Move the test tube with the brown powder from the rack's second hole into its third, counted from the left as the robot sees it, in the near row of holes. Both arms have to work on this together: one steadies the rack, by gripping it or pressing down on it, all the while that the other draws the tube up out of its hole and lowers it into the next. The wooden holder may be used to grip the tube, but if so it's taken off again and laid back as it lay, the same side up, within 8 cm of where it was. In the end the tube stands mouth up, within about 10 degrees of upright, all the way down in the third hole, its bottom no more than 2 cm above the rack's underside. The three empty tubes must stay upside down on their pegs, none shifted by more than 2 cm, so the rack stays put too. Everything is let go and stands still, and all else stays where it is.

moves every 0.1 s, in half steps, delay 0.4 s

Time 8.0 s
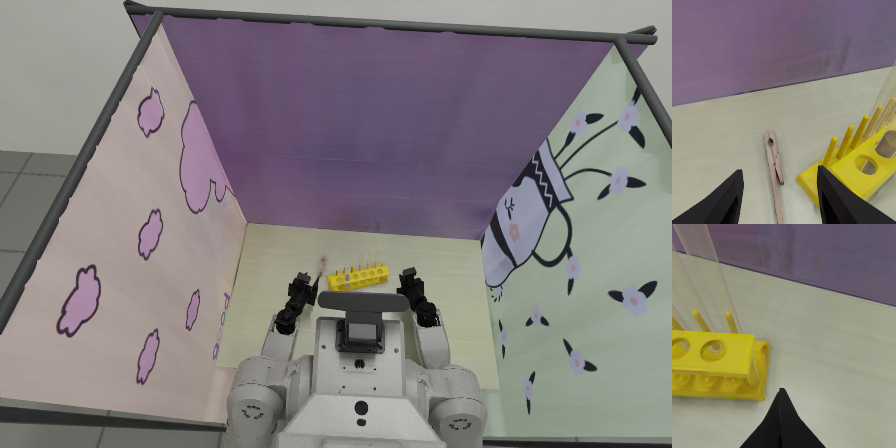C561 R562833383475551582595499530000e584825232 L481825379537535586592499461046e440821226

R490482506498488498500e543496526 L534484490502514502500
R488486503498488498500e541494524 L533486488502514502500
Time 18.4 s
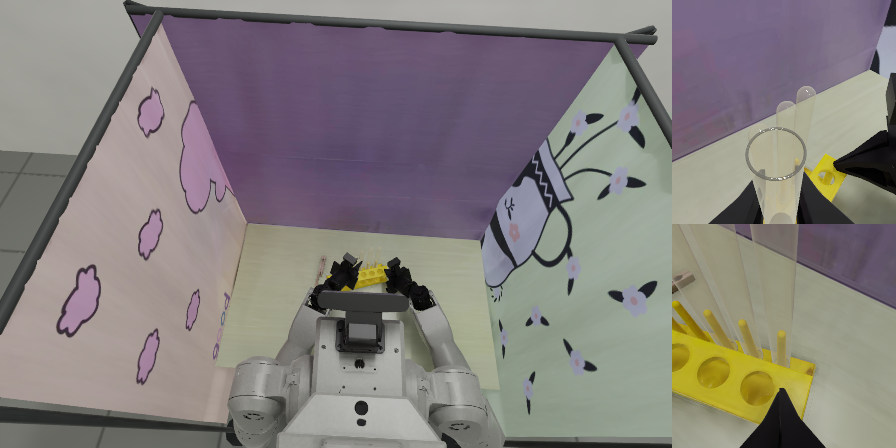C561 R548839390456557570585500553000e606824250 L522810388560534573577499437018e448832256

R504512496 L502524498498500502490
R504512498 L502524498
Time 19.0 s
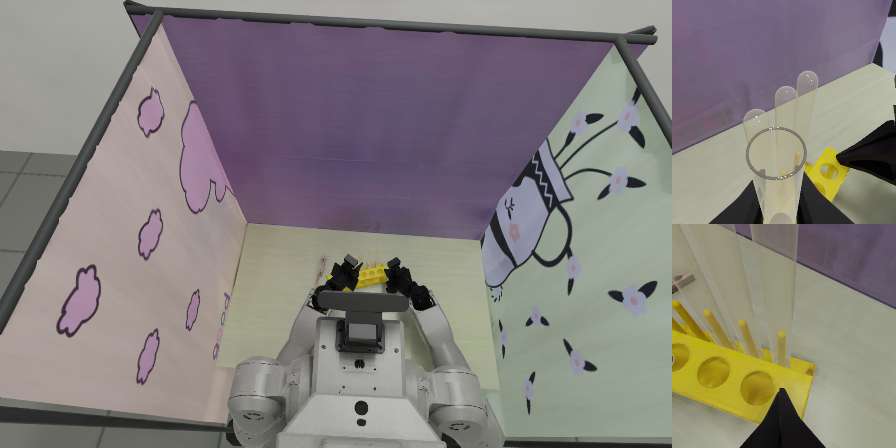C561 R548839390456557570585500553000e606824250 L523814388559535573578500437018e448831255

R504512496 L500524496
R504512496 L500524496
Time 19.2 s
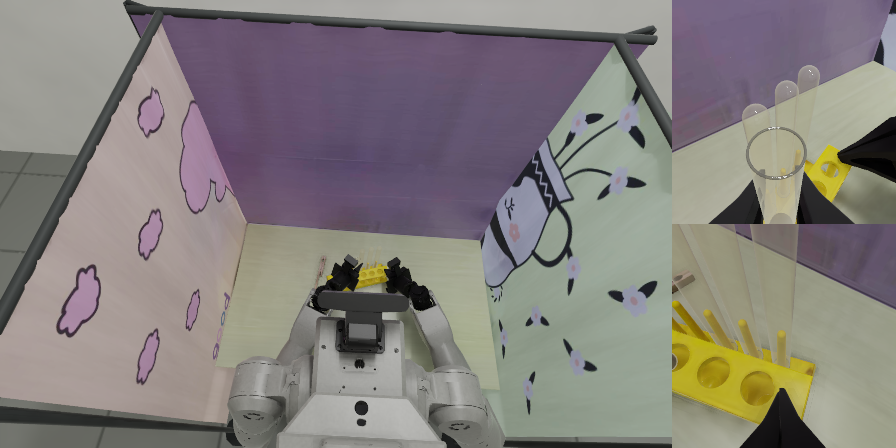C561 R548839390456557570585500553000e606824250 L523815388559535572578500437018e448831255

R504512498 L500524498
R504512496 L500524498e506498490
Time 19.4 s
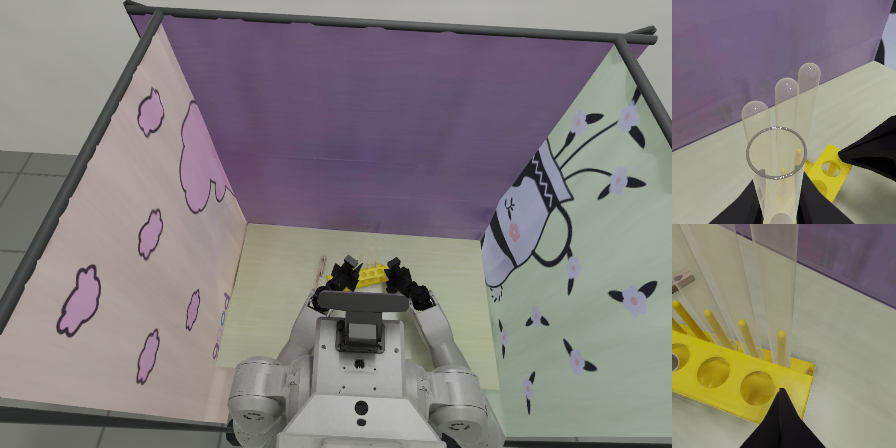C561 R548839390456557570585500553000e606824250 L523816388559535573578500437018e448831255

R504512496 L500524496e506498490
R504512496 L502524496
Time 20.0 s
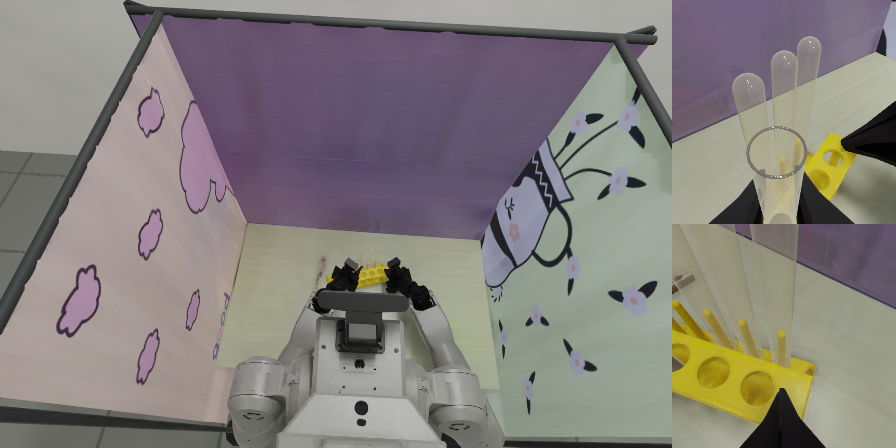C561 R548839390456557570585500553000e606824250 L523822388559536572577500436018e447831253

R504512496 L498510498
R504512496 L498510498
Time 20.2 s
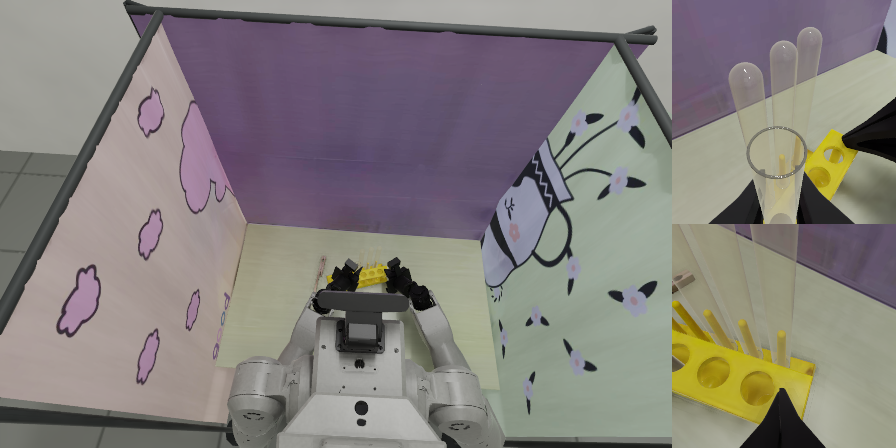C561 R548839390456557570585500553000e606824250 L523823388559536572577500436018e447831253

R504512496 L500510496
R504512498 L500510496
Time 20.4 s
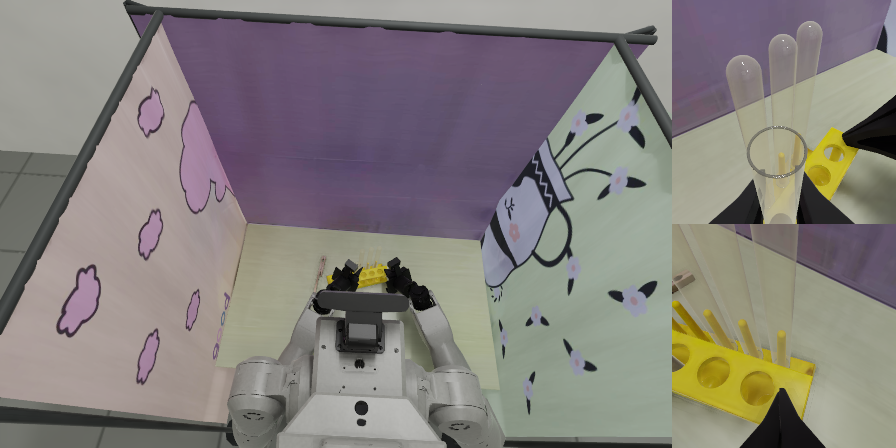C561 R548839390456557570585500553000e606824250 L523824388559535572577500436018e447831252

R504512496 L500510496
R504512496 L500508498
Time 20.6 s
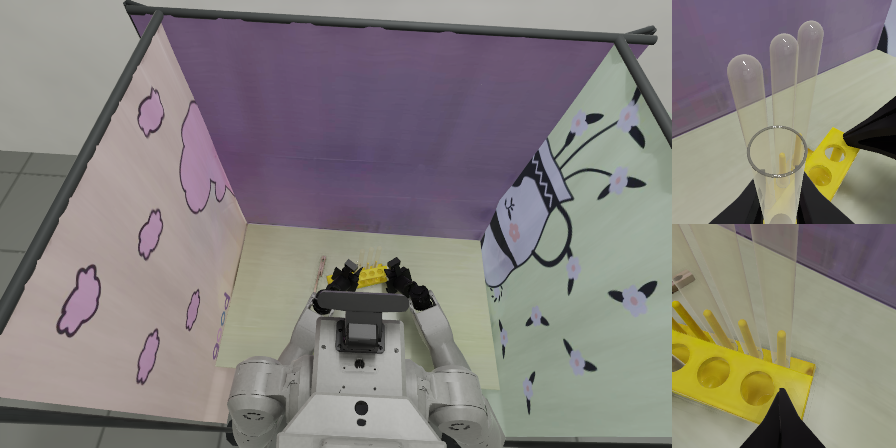C561 R548839390456557570585500553000e606824250 L523824388559535572577500436018e447831252

R504512496 L500508498
R504512496 L500506498
R504512496
R504512496
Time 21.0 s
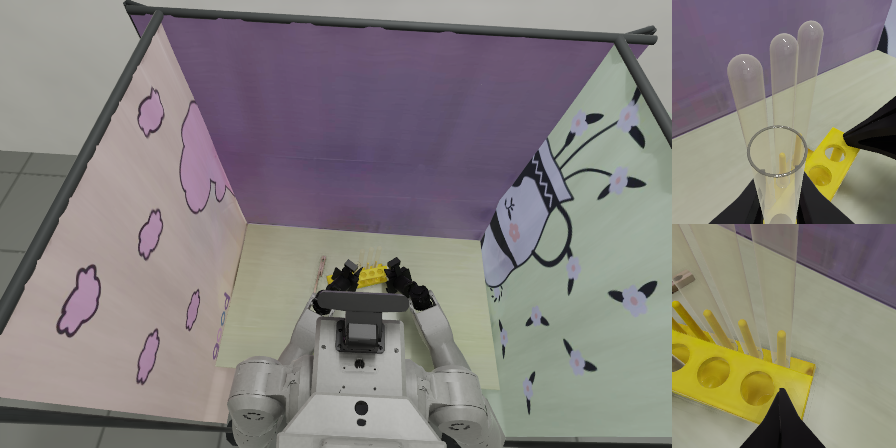C561 R548839390456557570585500553000e606824250 L523824388559535573577500437018e447831252

R504512498
R504512496 L500502500498500502527
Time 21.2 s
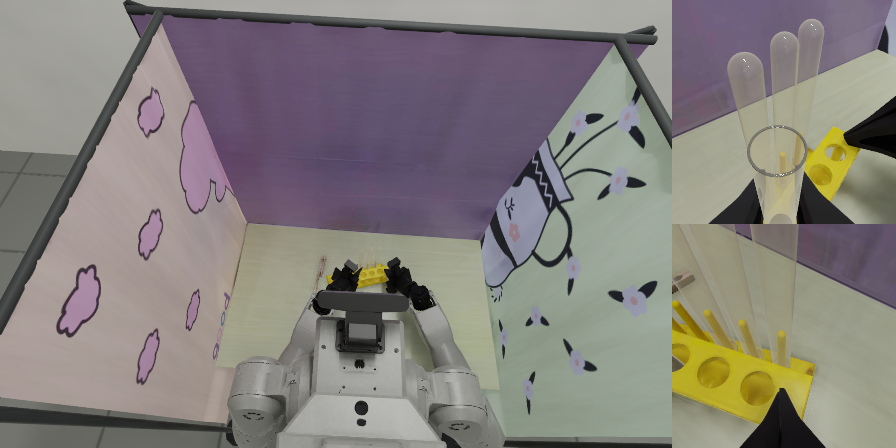C561 R548839390456557570585500553000e606824250 L523824388559535573577501437018e447831252

R504512496 L500502500498500502527
R504512496 L498500502500500500521
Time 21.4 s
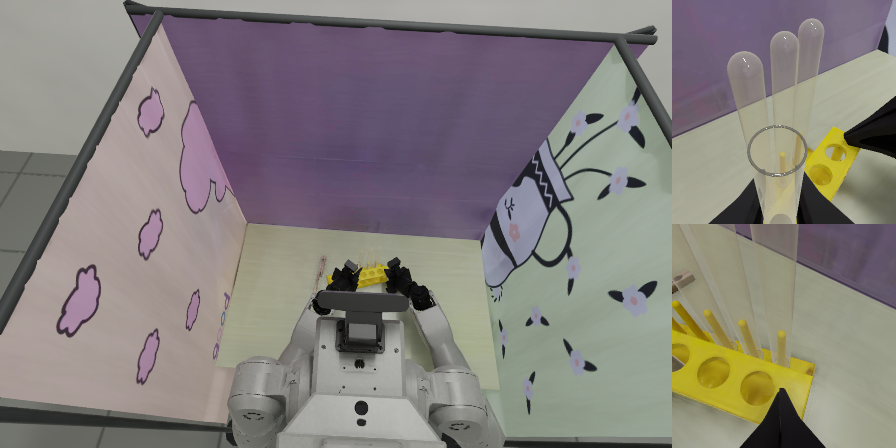C561 R548839390456557570585500553000e606824250 L523824388559535573577501437018e447831252

R504512498 L500490502
R504512496 L502492500
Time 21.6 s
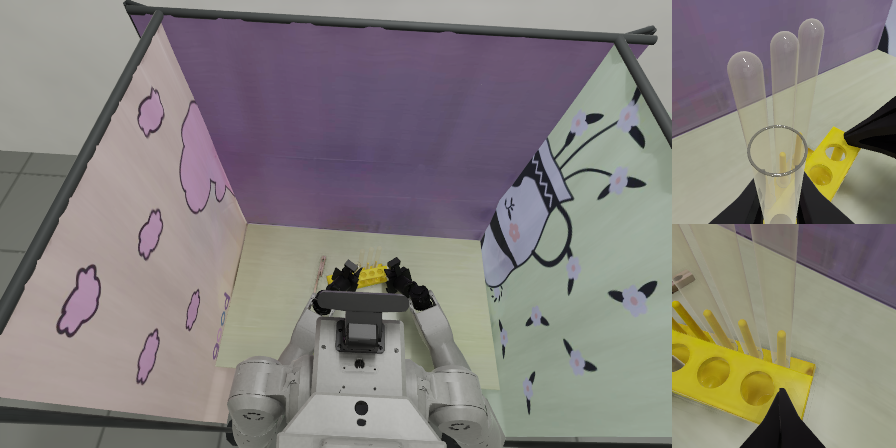C561 R548839390456557570585500553000e606824250 L523825388559535572577500437021e447831252

R504512496 L502496500
R504512498
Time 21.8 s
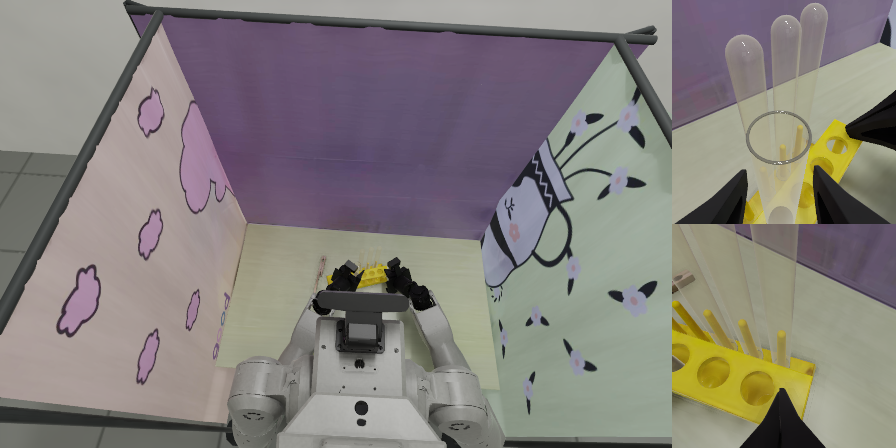C561 R548839390456557570585500553000e606824250 L523826388559537572578500437042e447831252

R504494496 L490482490
R504476496 L481466477
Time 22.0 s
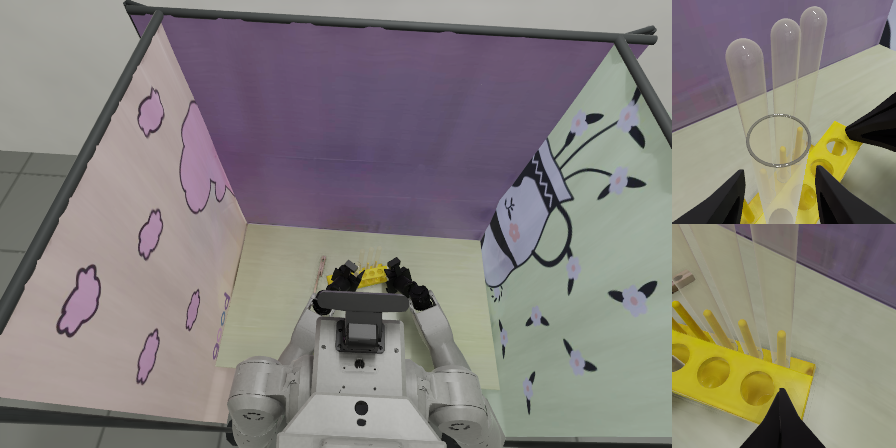C561 R548839390456557570585500553000e606824250 L523826388559537572577500437044e447831252

R513452483498512498500 L468444459
R519428473502522500500 L458438450
R514420465504524504500e464504458 L458442452
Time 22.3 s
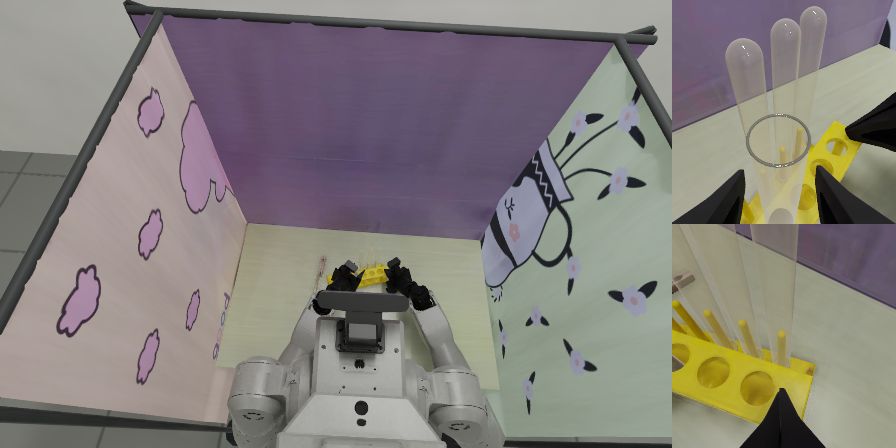C561 R548839390456557570585500553000e606824250 L523825388559536572577500437044e447831252

R502432464502520506500e464504462 L466450460
R499460478502508504500 L483474477
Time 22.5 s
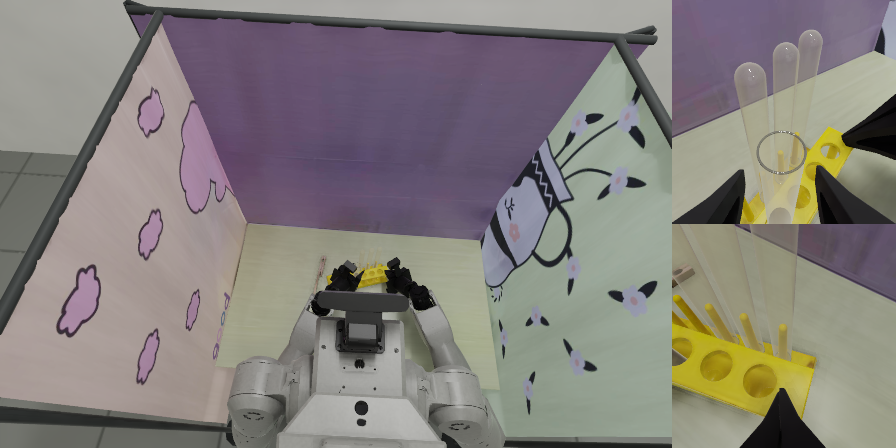C561 R550838389459560568586500552000e605824249 L521820385559536572577500437044e446830250

R500480496 L494494490
R496490502
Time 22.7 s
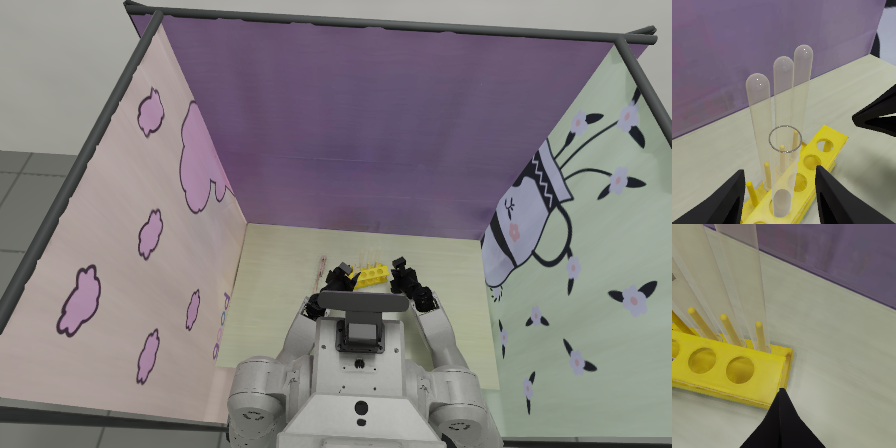C561 R554832387467560573590498543000e603824246 L517814380559535572577500437044e443829246

R498488504
R496486504
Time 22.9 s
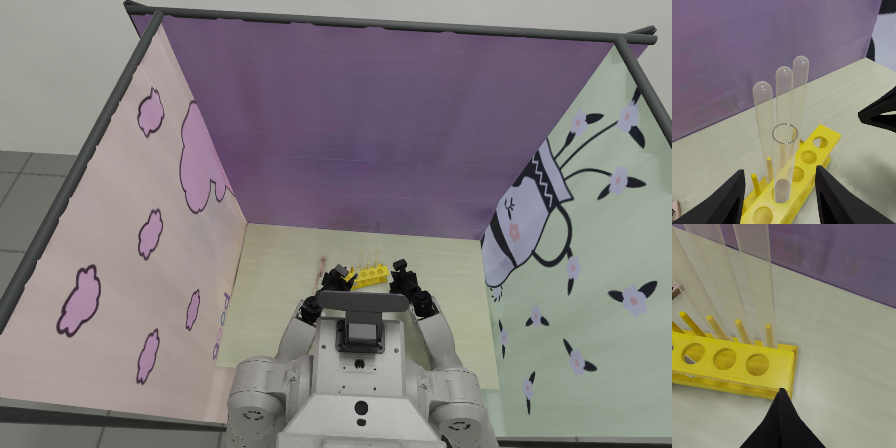C561 R553827383470560574592500538000e600824243 L514809377559535572577500437044e441828244

R496486504
R498490502
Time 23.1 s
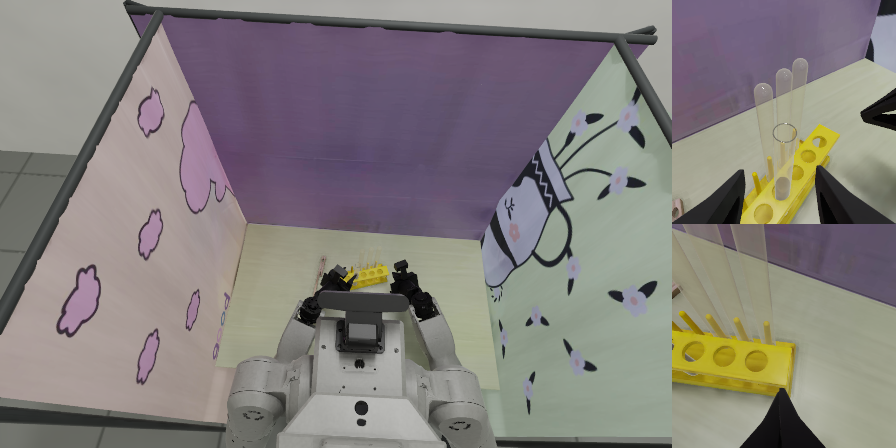C561 R554827382470560574593500537000e600824242 L514809376559535572577500437044e441828244

R498492502
R498496502
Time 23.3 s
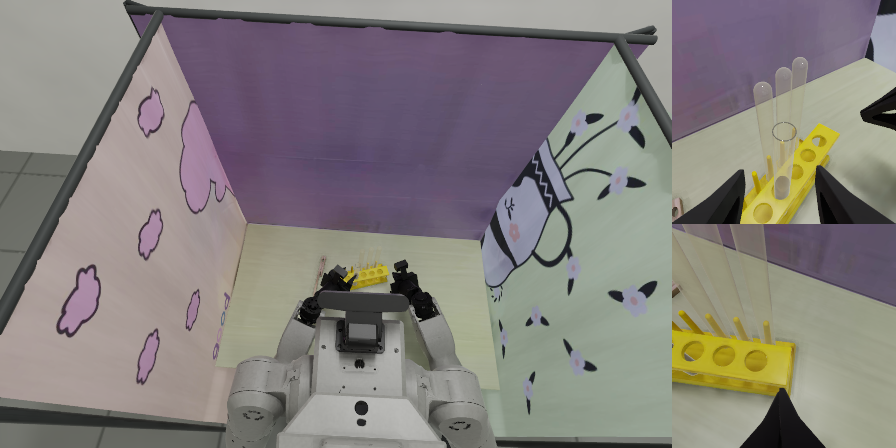C561 R554827382470560574593500537000e600824242 L514809376559535572577500437044e441828243

hold
hold
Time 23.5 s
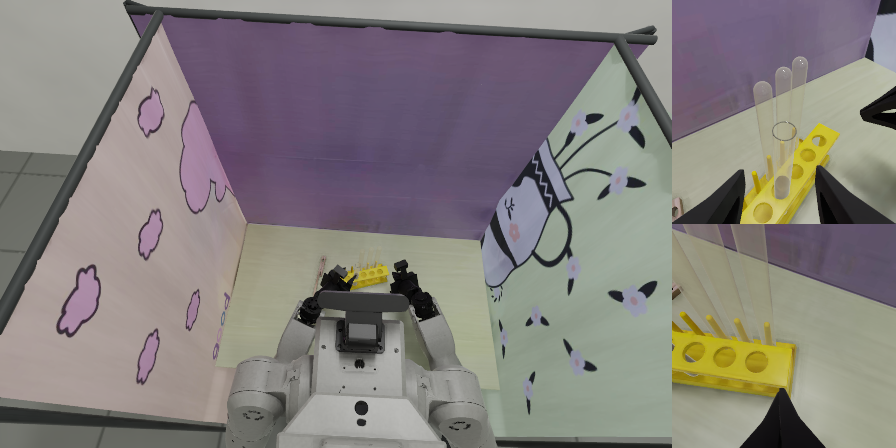C561 R553826382470560574593500538000e600824242 L514809376559535572577500437044e441828243

hold
hold
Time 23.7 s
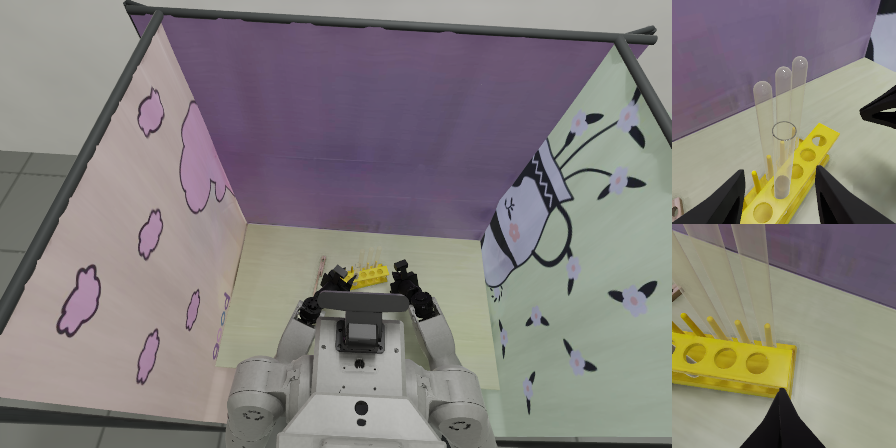C561 R553826382470560574593500538000e600824242 L514809376559536572577500437044e441828243

hold
hold
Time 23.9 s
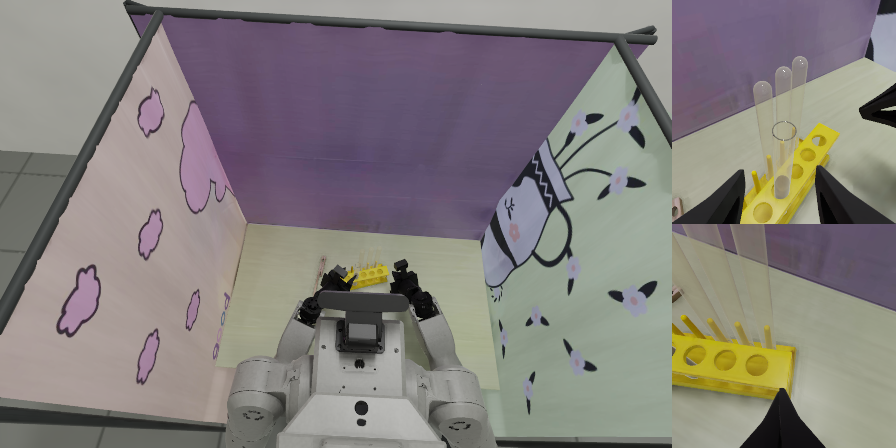C561 R553826383470559574593500538000e600824242 L514809376559536572577500437044e441828243

hold
hold
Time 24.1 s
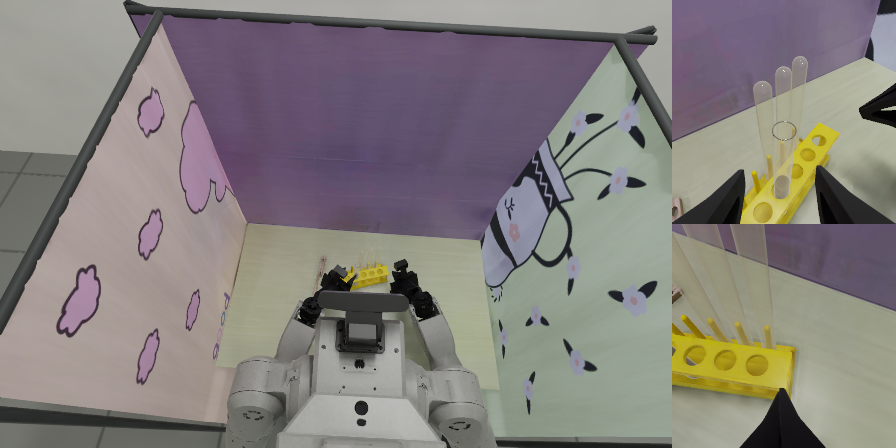C561 R553826383470559574593500538000e600824242 L514809376559536572577500437044e441828243

hold
hold
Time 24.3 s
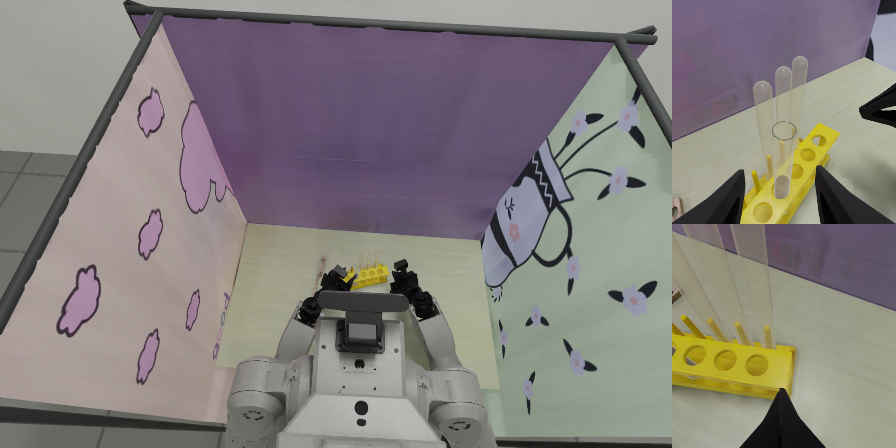C561 R553826383470559574593500538000e600824242 L514809376559536572577500437044e441828243

hold
hold
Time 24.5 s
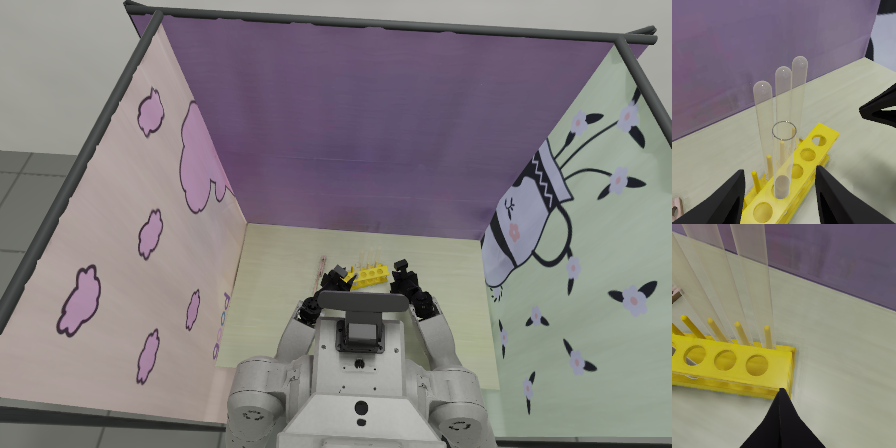C561 R553826383470559574593500538000e600824242 L514809376559536572577500437044e441828243

hold
hold
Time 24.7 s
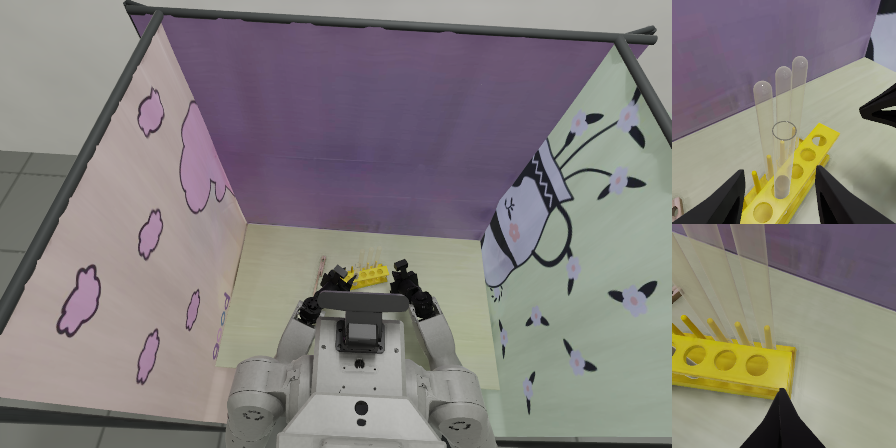C561 R553826383470559574593500538000e600824242 L514809376559536572577500437044e441828243

done
